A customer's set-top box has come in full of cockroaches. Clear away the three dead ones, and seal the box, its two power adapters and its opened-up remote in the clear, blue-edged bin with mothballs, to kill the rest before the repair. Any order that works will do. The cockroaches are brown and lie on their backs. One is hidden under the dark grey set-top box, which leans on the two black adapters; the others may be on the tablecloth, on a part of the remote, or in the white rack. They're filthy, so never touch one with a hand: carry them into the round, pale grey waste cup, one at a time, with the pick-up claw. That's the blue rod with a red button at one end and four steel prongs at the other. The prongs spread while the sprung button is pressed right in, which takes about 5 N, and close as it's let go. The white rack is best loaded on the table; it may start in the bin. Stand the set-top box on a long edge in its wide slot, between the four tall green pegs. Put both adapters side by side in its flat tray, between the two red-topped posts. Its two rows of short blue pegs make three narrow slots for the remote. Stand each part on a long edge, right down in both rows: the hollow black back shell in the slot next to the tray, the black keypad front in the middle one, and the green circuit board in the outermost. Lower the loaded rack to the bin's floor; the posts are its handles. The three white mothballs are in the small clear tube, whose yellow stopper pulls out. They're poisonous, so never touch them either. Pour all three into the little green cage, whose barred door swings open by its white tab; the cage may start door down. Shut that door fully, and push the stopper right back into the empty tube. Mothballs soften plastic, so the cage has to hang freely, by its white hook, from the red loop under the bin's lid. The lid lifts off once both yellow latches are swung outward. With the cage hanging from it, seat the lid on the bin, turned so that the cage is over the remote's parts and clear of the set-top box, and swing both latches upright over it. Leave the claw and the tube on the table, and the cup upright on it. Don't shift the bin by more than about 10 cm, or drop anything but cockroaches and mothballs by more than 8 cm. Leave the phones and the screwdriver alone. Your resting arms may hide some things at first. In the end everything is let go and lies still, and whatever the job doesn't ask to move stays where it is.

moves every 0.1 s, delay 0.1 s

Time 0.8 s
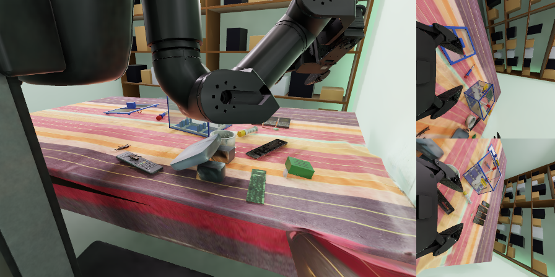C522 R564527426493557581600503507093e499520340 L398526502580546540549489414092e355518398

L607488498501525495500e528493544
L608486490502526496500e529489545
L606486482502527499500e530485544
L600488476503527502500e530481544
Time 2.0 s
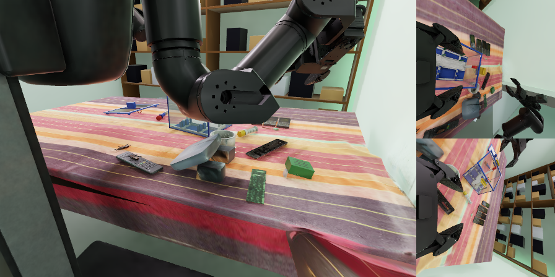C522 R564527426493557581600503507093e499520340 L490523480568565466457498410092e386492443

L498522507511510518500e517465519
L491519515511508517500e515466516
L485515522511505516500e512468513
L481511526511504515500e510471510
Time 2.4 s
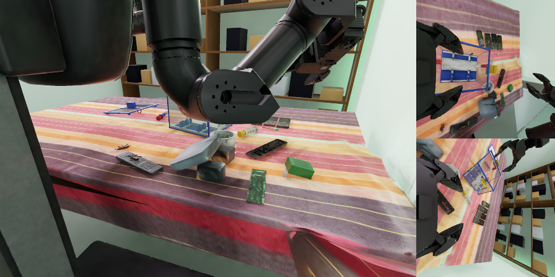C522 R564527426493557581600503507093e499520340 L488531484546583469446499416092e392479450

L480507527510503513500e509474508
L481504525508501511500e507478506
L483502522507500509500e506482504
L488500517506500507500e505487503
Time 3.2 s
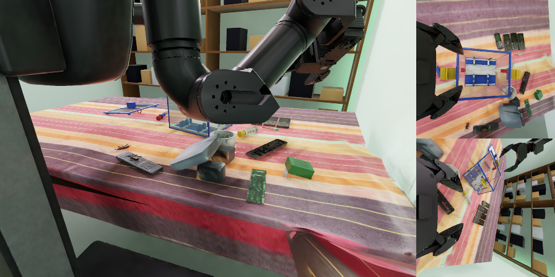C522 R564527426493557581600503507093e499520340 L478534497526595483444500417092e395467454

hold
hold
R503501499498499496500e503499496
R510503498492498486500e510496486
R516503498484494473500e519490473
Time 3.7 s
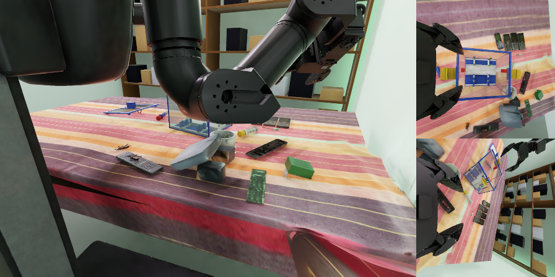C522 R565528426495560580600498507093e501519338 L478534497526595483444500417092e395467454

R515500502479488462500e528484463
R506496509478481454500e533476456
R487496519480474452500e535469453
R462500527483467454500e536463456
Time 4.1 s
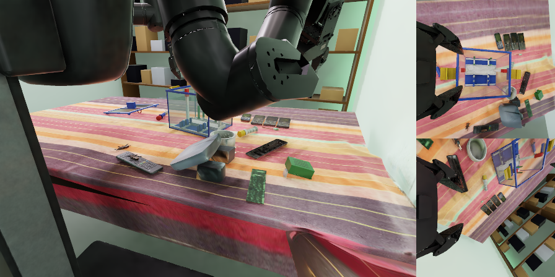C522 R572525428523573564580448531093e512512325 L478534497526595483444500417092e395467454

R436508529486462460500e535460463
R417517524489460469500e532460471
R411522514492463478500e527464479
R423521503495470486500e520471486
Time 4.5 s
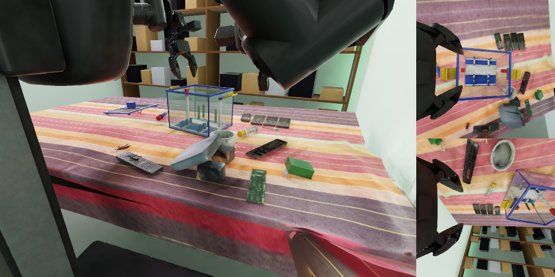C522 R548527439530568567518427566093e525497312 L478534497526595483444500417092e395467454

R448516498496481493500e512482492
R478508497498493498500e506492498
R494502499
hold
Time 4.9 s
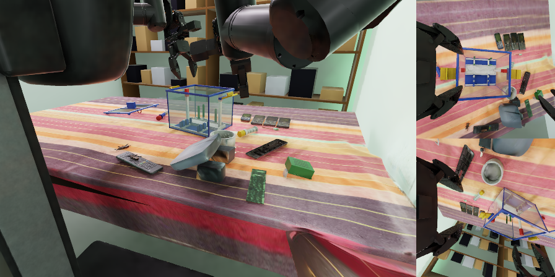C522 R531532439521568570495429570093e530490309 L478534497526595483444500417092e395467454

hold
hold
R501500500500499499500e502498500
R506499503500497495500e507494501
R513497508501494490500e514488503
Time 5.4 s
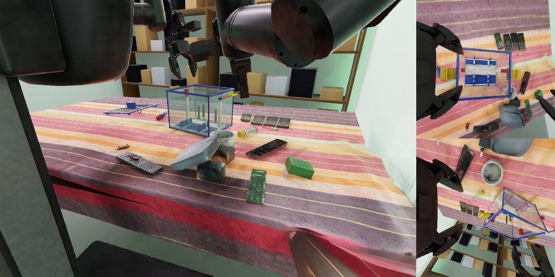C522 R531532439521567571494429570093e531489309 L478534497526595483444500417092e395467454

R519495512502491485500e520482506
R522493516502488481500e525476508
R522492520501484477500e529471513
R521490524501480475500e531465517
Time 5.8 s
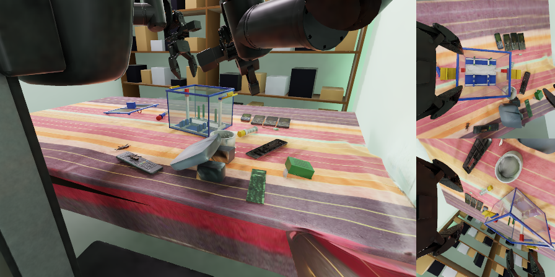C522 R537529445524560577467431564093e539481312 L478534497526595483444500417092e395467454

R516490527501476474500e532460522
R510492529500473473500e531457528
R503495530498470473500e529454535
R496498529496467474500e526452541
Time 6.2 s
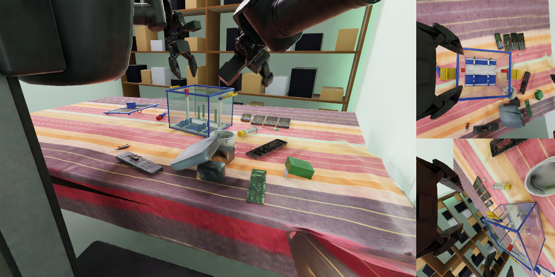C522 R541525457514551585425450542093e552465322 L478534497526595483444500417092e395467454

R491502528494465475500e521452547
R486507525492465476500e516453553
R482511521489464477500e509456558
R484513516487465479500e502457559
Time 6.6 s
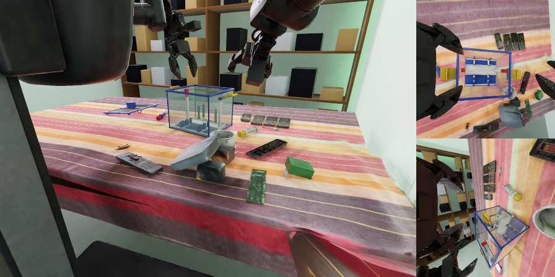C522 R534527467488558580402482499093e559446341 L478534497526595483444500417092e395467454

R485510516487467481500e495461562
R483512511485469482500e489466562
R483511509484471483500e483471561
R483507509485474485500e478476559
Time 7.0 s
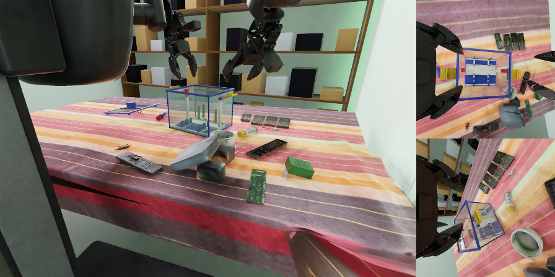C522 R526533471473578556411502454093e557431366 L478534497526595483444500417092e395467454

R483504509486478486500e474480554
R483503507486481487500e472485550
R482500507487483489500e471490544
R482499507489486491500e472493538
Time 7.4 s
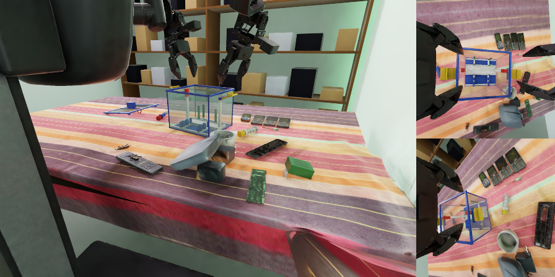C522 R519535472475593529431504428093e546424387 L478534497526595483444500417092e395467454

R483498507491489492500e475495531
R485498505493492494500e479497524
R488498504495495496500e484499517
R494499502497497497500e491500510
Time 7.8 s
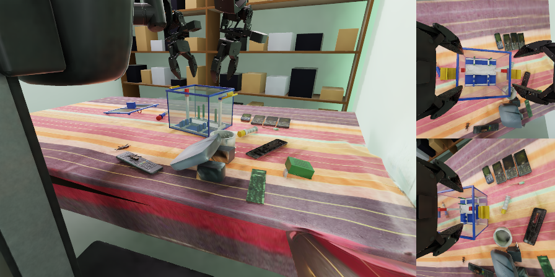C522 R512534474482597513442500418093e537422398 L478534497526595483444500417092e395467454

R498499502e496500504
hold
hold
hold
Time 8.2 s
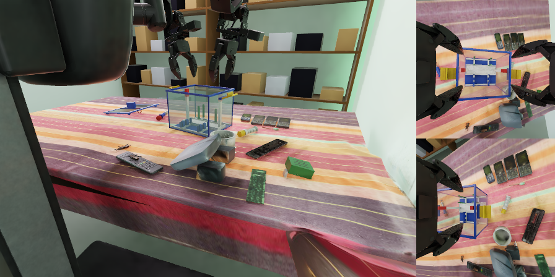C522 R511534474483598511444500417093e535422400 L478534497526595483444500417092e395467454

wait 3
R501505500500500500460 L499505500500500500460
R501510500500500500460 L499510500500500500460
R499512499500500500460 L498513500499500500460
R499511499500500500464 L499512499499500500462
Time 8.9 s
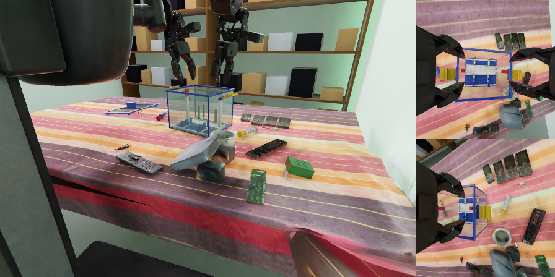C522 R511536474483598511444500417062e535423401 L478536498526595483444501417064e395468454

R499510499500500500479 L499511499500500500478
R500509500500500500488 L500510498500501500487
R500509500 L499509498500501500495
R501508500 L499508499
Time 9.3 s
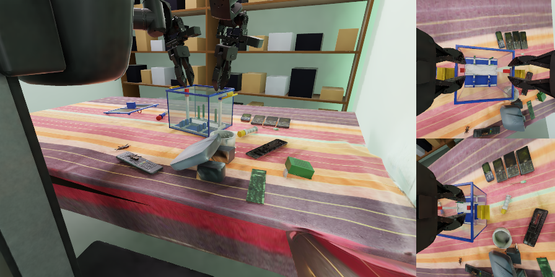C522 R511540474483598511444500417035e535425402 L478539497526595483444501417035e396469453

R500507499 L499508500
R500506500 L499507500
R500506500 L500507499
R501506500 L500506499e502497501
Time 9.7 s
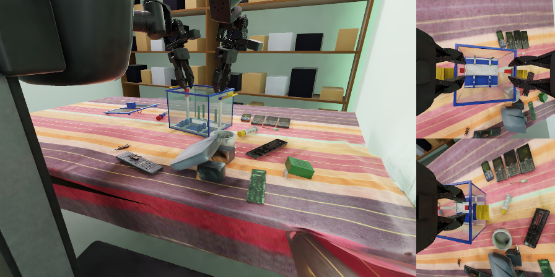C522 R511542474483598511444500417035e535426402 L478542498526595483444501417034e396470453

R501506500 L500506499e501496501
R500506500 L498505501
R500505500 L498505501
R500505500 L499506500
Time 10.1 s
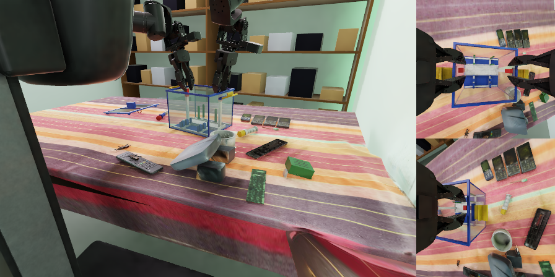C522 R511544474483598511444500417035e535427403 L478544497526595483444501417034e396469453

R500505500 L499507500
R500506500 L500507499
R500506500 L500506499
R501506500 L500506499
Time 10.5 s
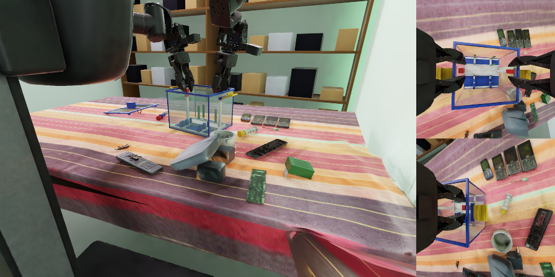C522 R511546474483598511444500417035e535428403 L478546498526595483444501417034e397470453

R501503500500500500465 L500504499500500500466
R500501500500500500465 L500502499500500500466
R500501500500500500475 L499501499500500501475
R500501500500500500485 L499501499500500501485
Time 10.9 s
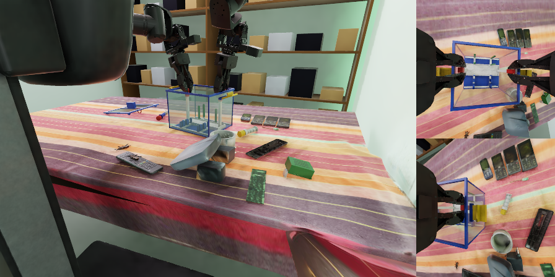C522 R511547474483598511444500417016e535429404 L478547498526595483444501417016e397470453

R500500500501500500485 L499501499500501500485
R500500500500500500485 L500501499500501500485
hold
hold
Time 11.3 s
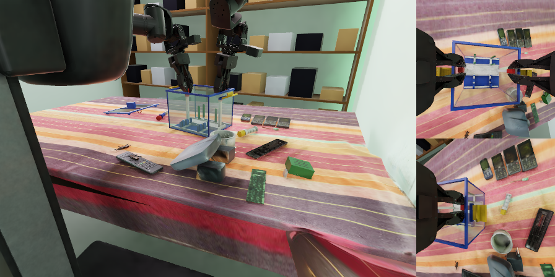C522 R511547474483598512444500417016e535429404 L478547498526595483444501417016e397470453

hold
hold
R500495500 L500495499
R500488500 L500489499
R500484501 L500484500
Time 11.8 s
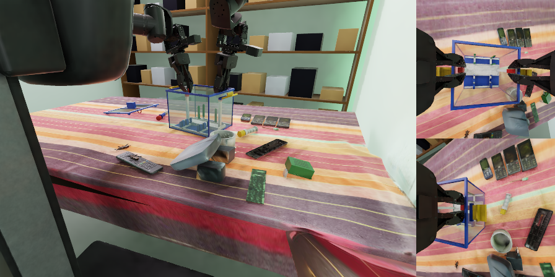C522 R511546474483598511444500417016e535428404 L478546497526595483444500417016e397470453

R500483502 L500483501
R500483501 L500483501
R500482501 L500482502
R500487502 L500487502
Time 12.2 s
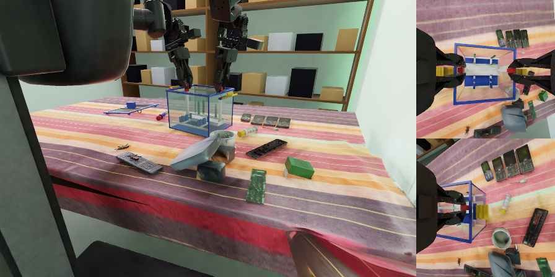C522 R511540474484598511444500417016e535425402 L478540497525595483443500418016e396468454

R500488502 L500488502
R500486501 L500486501
R500483502 L500482501
R499482502 L500482501
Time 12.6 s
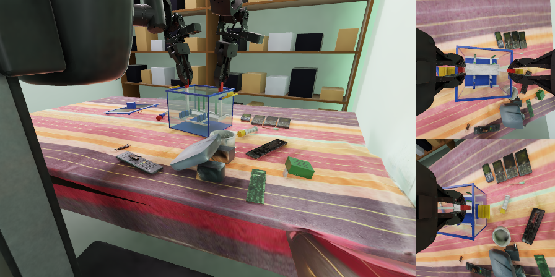C522 R511536474483598511444500417016e535422401 L478536497525595483443500418016e395466455

R500482501 L500482501
R500483501 L500482501
R500488502 L500488502
R500488501 L500488501
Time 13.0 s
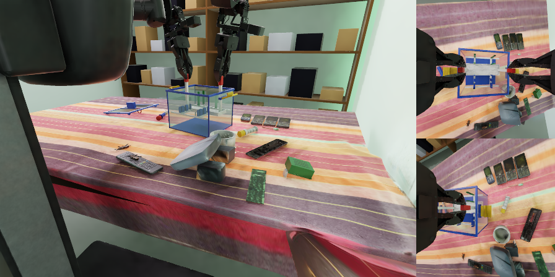C522 R511530474484598511444500417016e535419399 L478530497525595483443500418016e394463456

R499485501 L500485501e497488503
R499482502 L500482502e497485504
R499483502 L499482502
R499483501 L500483501
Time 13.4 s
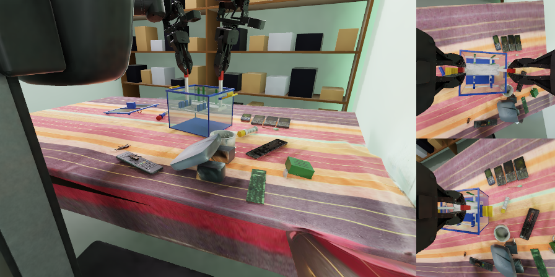C522 R511525474484598511444500417016e535416398 L478525497526595483444500417016e394459456

R499483500 L500483501
R500488501 L500488501
R500488501 L500488501
R499486501 L500486501
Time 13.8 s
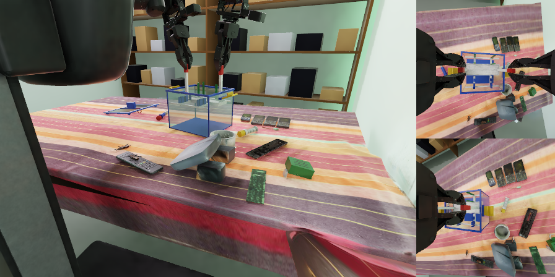C522 R511520474484598511444500417016e534414397 L478520497525595483443500418016e394457457

R499483501 L500482501
R499483501 L500482501
R500483501 L500482501
R500482501 L500482501e499485502
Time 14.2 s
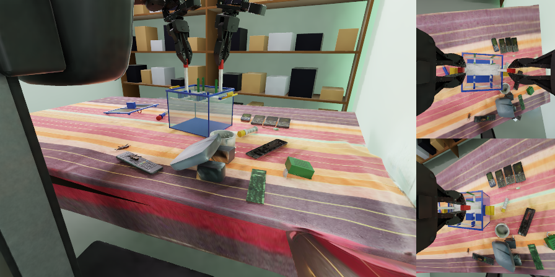C522 R511514474483598511444500417016e534411395 L478514497525595483443500418016e393454457

R500488501 L500488501e498486501
R499488502 L499487502
R499486501 L500486501
R500483501 L500483502
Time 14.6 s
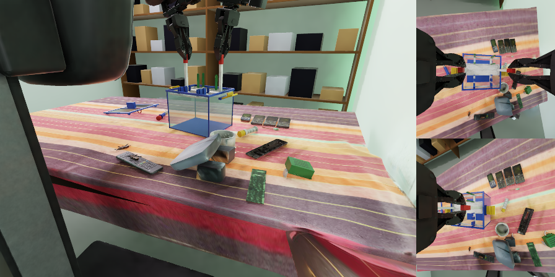C522 R511509474483598511444499417016e533409394 L478509497525595483443500418016e393450458

R500483501 L500483501
R500482501 L500483501
R500482502 L500482502
R500488502 L500488502
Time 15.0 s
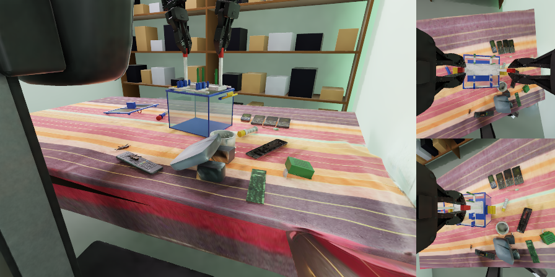C522 R511503474483598511444499417016e533406393 L478503497525595483443500418016e393446458

R497492497 L498492498e495489501
R494493491501501500490 L496493493e490489502
R492493491 L493492493500501500490
R492495490501501500490 L494495492500502500490
